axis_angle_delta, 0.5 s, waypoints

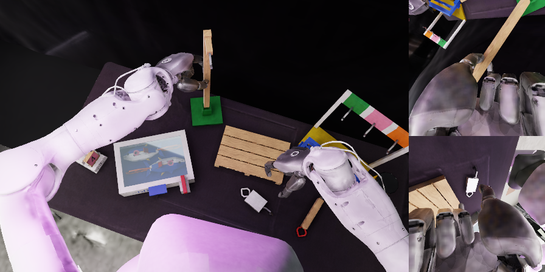R 410 -138 113, -35 -3 -94, -77 -57 30, 62, tips -60 -58 199, -56 -132 199, -27 -77 97, -7 -80 91, 11 -88 81. L 615 152 262, 26 -60 -76, 91 42 -1, 15, tips -46 82 191, -45 107 191, -27 77 97, -6 80 92, 12 87 83. Camera 179 28 1032, 32 10 -94, 28 -96 0

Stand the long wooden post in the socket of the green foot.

right rotation: -0.76 0.56 0.33 0.1; gripper: 6.4; thumb: 0.0 -0.1 0.0; index: 0.0 0.1 0.0
left position: 0.2 0.0 -0.6; rotation: 0.99 -0.08 0.07 0.2; gripper: 0.0; thumb: 0.0 0.0 0.0
